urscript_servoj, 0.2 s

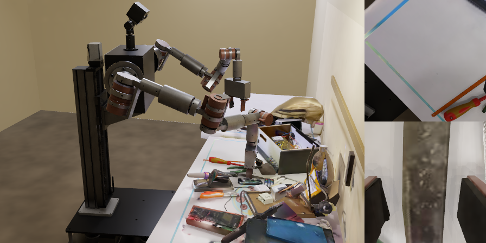R joints -19 66 14 -59 73 85 53, 659 -247 20, 0 0 -100, -12 -99 0, 41. L joints -151 -93 141 -85 -50 119 -123, 601 117 219, 4 0 -100, 71 -70 3, 72. Torso joints 465. Base. Camera 528 -1907 869, -10 93 -34, 99 11 0
servoj([-0.3371, 1.1600, 0.2461, -1.0308, 1.2707, 1.4773, 0.9248]) # right
rq_move(110) # right
servoj([-2.6397, -1.6179, 2.4669, -1.4825, -0.8669, 2.0766, -2.1442]) # left
rq_move(1) # left
set_torso([0.465])
set_base([0.000, 0.000, 0.0000])

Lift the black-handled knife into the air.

servoj([-0.3400, 1.1616, 0.2461, -1.0269, 1.2690, 1.4736, 0.9227]) # right
rq_move(111) # right
rq_move(0) # left
set_base([0.000, 0.000, 0.0005])
